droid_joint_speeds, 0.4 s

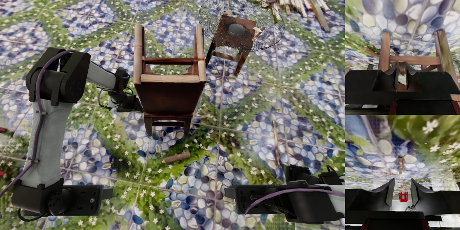R joints -83 163 62 14 -16 103, 118 -603 82, 29 -2 -96, 10 99 1, 45. L joints -12 155 88 -22 13 -100, 396 155 159, -3 -22 -98, 100 -3 -2, 16. Camera 45 -2 899, 40 -2 -92, 0 -100 2

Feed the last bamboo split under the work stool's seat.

[0.00, 0.00, 0.00, -0.01, 0.00, 0.00, 0.48, -0.01, -0.01, 0.00, 0.00, 0.00, 0.00, 1.00]
